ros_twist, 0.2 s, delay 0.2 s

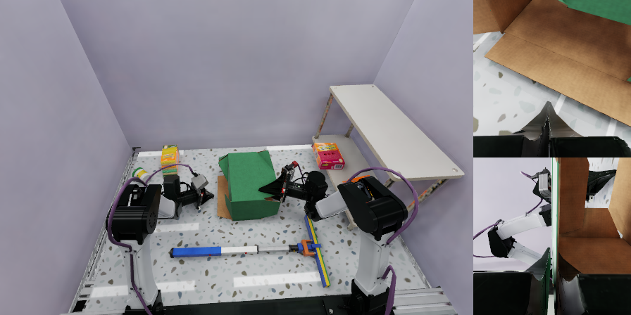R 368 -52 144, 37 93 -1, -1 -1 -100, 3. L 436 148 18, 45 -85 -29, -88 -47 1, 0. Camera -89 68 812, 68 -4 -73, -6 -100 0

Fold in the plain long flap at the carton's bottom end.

right_twist: {linear: {x: 0.000, y: 0.000, z: 0.000}, angular: {x: 0.00, y: 0.00, z: 0.00}}
right_gripper: {position: 0.000}
left_twist: {linear: {x: 0.003, y: -0.022, z: 0.046}, angular: {x: 0.00, y: 0.00, z: 0.02}}
left_gripper: {position: 0.000}
